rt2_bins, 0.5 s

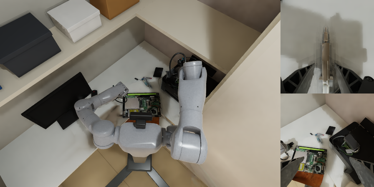R 354 -189 544, 56 10 -82, 18 -98 0, 82. L 443 223 25, 21 28 -94, 80 -60 0, 36. Camera -196 -3 1317, 47 2 -88, 4 -100 0

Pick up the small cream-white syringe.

0 128 128 128 128 128 128 2 128 128 121 128 128 128 145
